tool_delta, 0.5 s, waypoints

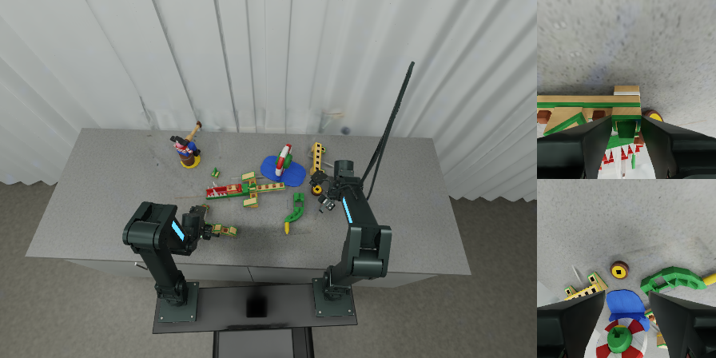R 230 948 428, -1 95 32, -66 24 -71, 49. L -280 1089 348, 1 85 53, -98 -9 17, 31. Camera 1137, -1 89 46, 100 1 0

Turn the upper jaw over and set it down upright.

R500500500499499499499 L504499500498502500511
